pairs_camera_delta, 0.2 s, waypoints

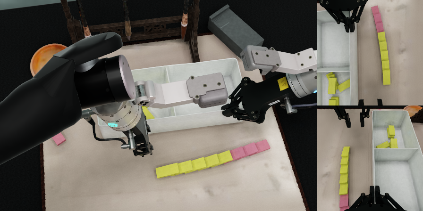R 132 11 814, -76 37 53, -13 -89 44, 2. L -22 60 758, 21 35 91, 16 91 -38, 28. Camera 804, 0 -44 -90

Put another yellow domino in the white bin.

R: position x=+0 y=+0 z=+0 rotation rx=+0.0 ry=+0.0 rz=-0.1 grip=-2 | L: position x=+5 y=+20 z=-6 rotation rx=-0.9 ry=+0.8 rz=-0.4 grip=-1
